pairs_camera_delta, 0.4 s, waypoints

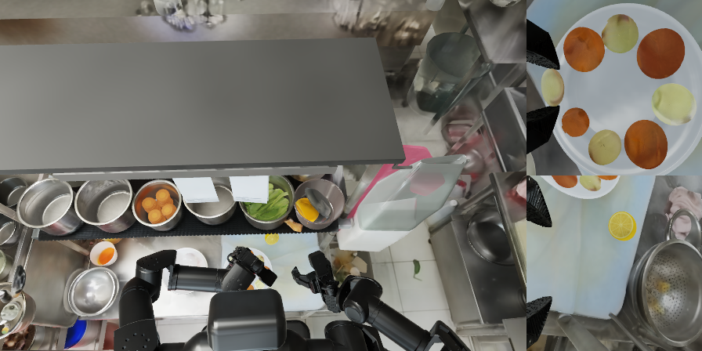R 161 332 1283, -22 -17 96, 93 -33 16, 80. L -114 336 1343, -27 25 93, -57 74 -36, 44. Camera 1411, 0 -45 -90

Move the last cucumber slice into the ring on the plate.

R: position x=+0 y=+0 z=+0 rotation rx=+0.1 ry=-0.1 rz=-0.1 grip=+1 | L: position x=+4 y=+5 z=+11 rotation rx=+0.3 ry=-0.1 rz=+0.7 grip=-5
